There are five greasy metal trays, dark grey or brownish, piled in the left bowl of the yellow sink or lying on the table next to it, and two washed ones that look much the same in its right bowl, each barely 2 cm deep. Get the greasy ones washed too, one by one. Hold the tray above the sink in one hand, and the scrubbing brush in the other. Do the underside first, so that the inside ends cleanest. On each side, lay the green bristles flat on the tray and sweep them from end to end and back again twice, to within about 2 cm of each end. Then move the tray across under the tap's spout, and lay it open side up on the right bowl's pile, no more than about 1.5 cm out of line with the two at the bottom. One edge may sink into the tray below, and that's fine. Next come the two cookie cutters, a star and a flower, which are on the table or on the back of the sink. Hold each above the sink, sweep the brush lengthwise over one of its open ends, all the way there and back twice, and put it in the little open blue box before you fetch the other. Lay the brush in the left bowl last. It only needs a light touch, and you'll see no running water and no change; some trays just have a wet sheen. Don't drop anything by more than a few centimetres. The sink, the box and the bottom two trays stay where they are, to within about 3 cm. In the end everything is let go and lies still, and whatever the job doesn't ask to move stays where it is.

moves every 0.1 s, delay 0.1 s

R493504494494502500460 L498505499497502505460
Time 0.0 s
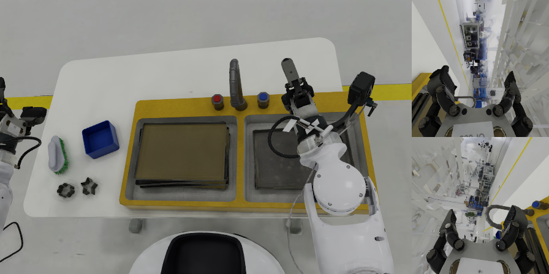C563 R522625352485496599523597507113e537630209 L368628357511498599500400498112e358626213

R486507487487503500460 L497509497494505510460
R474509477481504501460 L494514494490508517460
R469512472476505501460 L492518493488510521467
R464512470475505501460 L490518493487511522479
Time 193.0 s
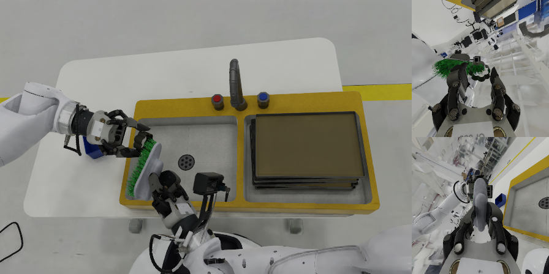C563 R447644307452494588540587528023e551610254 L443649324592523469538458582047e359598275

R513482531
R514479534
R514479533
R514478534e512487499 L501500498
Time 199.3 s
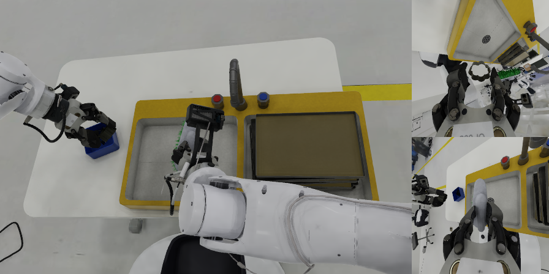C563 R462654327476559577591542496023e557594261 L408665341548587492576463553048e347582276

R482518506488500478490 L471516515515504521500
R483519510490499476490 L470517515515504520500
R484522514491498474490e412440549 L470518514514504520500
R480535516494498478490e413471528 L469520513514504520500
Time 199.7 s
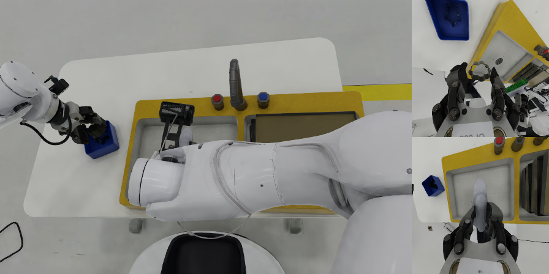C563 R455669328501581559599507488023e531583281 L393672350516598515589479541048e346581275

R476546518496498483490 L469521513514504520500
R481547509496499490490 L471530511513504519500
R485539504499500495490 L474538511512504518500
R494522502e473502497 L486542503506502511500
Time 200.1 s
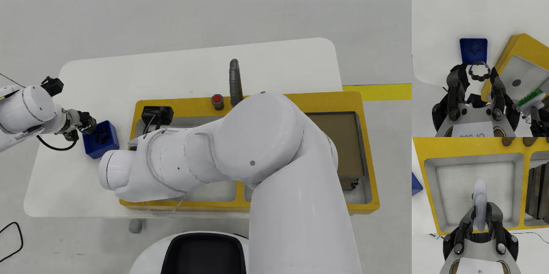C563 R448685334513582556599491490023e507580287 L380682357491593536594497533047e347585275

R498509498e482490500 L495539499502501504500
R502498503 L500522500
R502498503 L501508499
R502501500 L502499501
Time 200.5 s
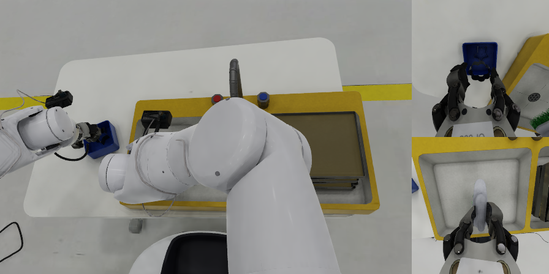C563 R447687334513582555599491490023e502580286 L378692357488592537595500532047e351591275

L502499502
L502499502
L502499501
L502499501
L502499501
L502499501
L502499501
L502499501
L502499501
L502499501
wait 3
L500504501
L500509501
L499516500
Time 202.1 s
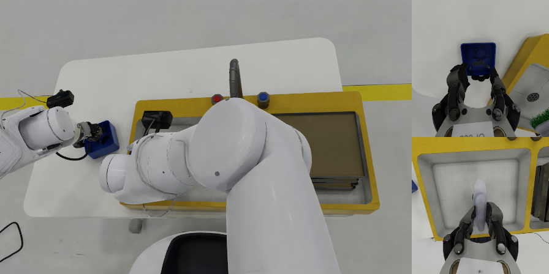C563 R447688334514582556599490490023e502580286 L379693358488592538595499532047e352592275

L499520499
L499523498
L498523498
L498517498
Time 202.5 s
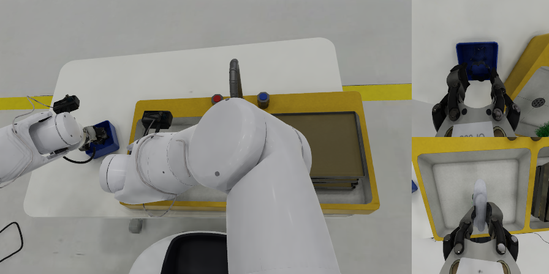C563 R447688334514582556599490490023e502580286 L380700358489592538595499532047e355595275

L498511499
L498505500500499501514
L498502499500499501513
L499501499500500500509
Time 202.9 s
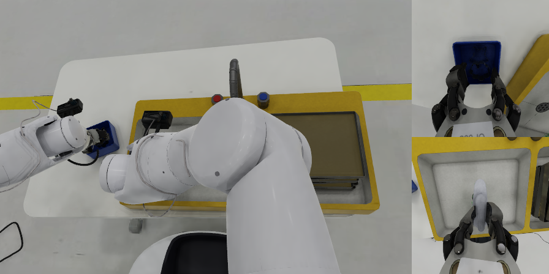C563 R447688334514582556599490490023e502580286 L379703358488592538595499532054e358597275

hold
L498501499
L498501499
L498501499
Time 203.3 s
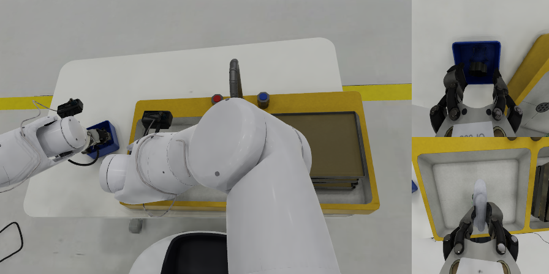C563 R447688334514582556599490490023e501580286 L379703358488592538595499532059e357597275

L498501499
L498501499
L498501499
L498501499
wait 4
R500504500 L500487497
R500508500 L500474495
R500514500e488500498 L501456493
R499518500e485502497 L501445489
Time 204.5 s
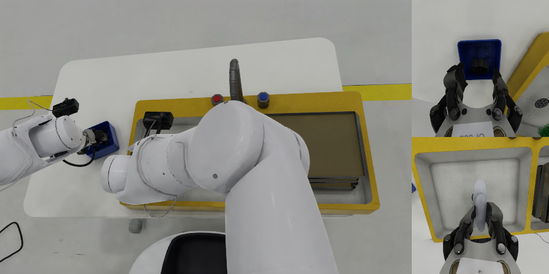C563 R447691334514582555599491489023e500581286 L378695354487592537594500533059e351592273

R500517501 L501441485
R500518500 L501442481
R499516499 L502453483
R499511499 L501463487
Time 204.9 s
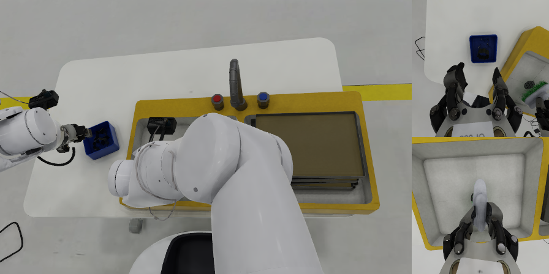C563 R448698334514582556599490489023e496584284 L378674347487592537595500533059e340583269

R499505500 L501480493
R499502500e496497500 L501491499
Re497496500 L501498500
L501498500
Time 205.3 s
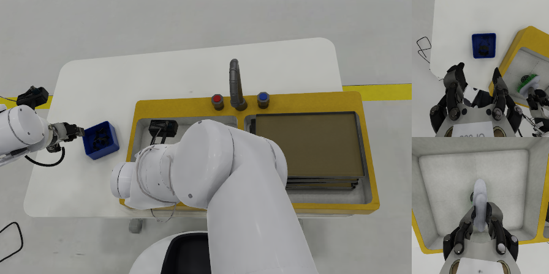C563 R447699334514582555599490490023e495585284 L378670346488592538595499532059e336579267

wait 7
R500501500
R500502500
R500503499
R500504498
